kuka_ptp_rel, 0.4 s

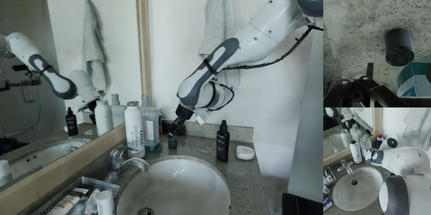R joints -42 25 22 -118 10 164 -41, 652 -225 65, 43 4 -90, -12 99 -1, 72. Camera 264 448 402, 54 -81 -25, -84 -55 -3

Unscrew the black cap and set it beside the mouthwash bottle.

PTP_REL {A1 -2.34, A2 -10.58, A3 2.18, A4 -2.12, A5 3.70, A6 -8.02, A7 -0.46}
GRIP(72.2)
